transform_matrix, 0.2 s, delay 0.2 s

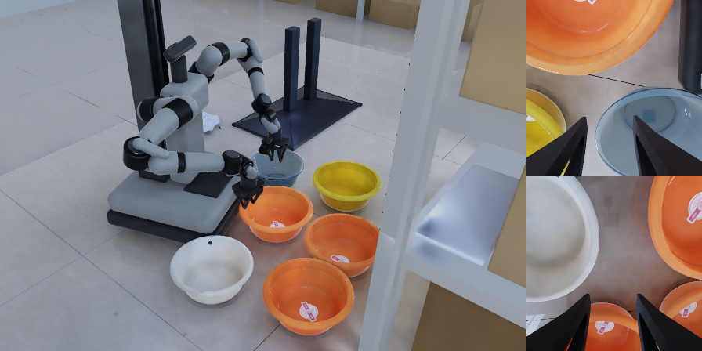R 329 -208 293, -5 6 -100, 42 91 4, 37. L 308 175 245, 9 -5 -99, -98 15 -10, 38. Camera 830 -1457 1333, -28 78 -56, 94 34 0
right matrix: -0.905 0.423 -0.053 0.329 0.419 0.906 0.063 -0.208 0.074 0.035 -0.997 0.293; gripper: 0.037
left matrix: -0.155 -0.984 0.091 0.308 -0.987 0.151 -0.051 0.175 0.036 -0.098 -0.995 0.245; gripper: 0.038

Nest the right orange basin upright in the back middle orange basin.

right matrix: -0.784 0.620 -0.027 0.348 0.614 0.782 0.111 -0.221 0.090 0.071 -0.993 0.276; gripper: 0.038
left matrix: -0.266 -0.948 0.177 0.321 -0.963 0.251 -0.099 0.174 0.049 -0.196 -0.979 0.232
